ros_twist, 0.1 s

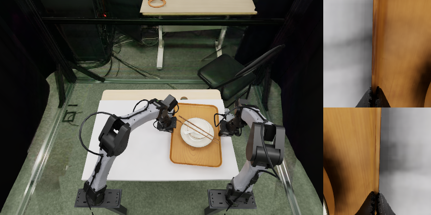R 311 -302 53, 3 35 -94, -9 -93 -35, 4. L 335 -41 51, -4 -33 -94, -9 -94 33, 5. Camera -142 -13 979, 56 3 -83, 1 -100 -3

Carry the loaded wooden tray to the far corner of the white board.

right_twist: {linear: {x: 0.008, y: 0.052, z: 0.017}, angular: {x: 0.00, y: 0.00, z: 0.00}}
right_gripper: {position: 0.000}
left_twist: {linear: {x: 0.002, y: 0.055, z: 0.015}, angular: {x: 0.00, y: 0.00, z: 0.00}}
left_gripper: {position: 0.000}
